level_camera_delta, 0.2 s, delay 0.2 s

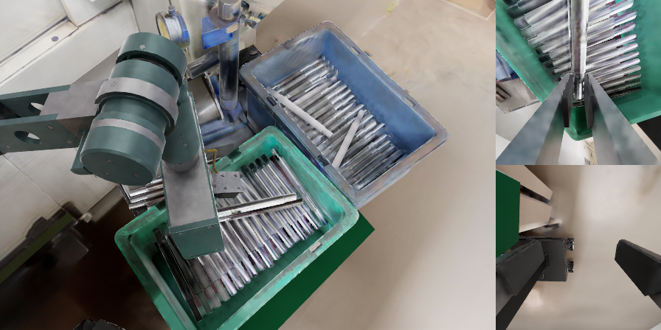R 360 495 -32, -1 100 0, 90 1 -43, 80. L -54 521 178, 3 100 -4, 22 -5 -97, 11. Camera 668, 1 90 43, 100 -1 0

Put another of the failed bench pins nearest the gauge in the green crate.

R501501498500500500500 L508527474500499504489
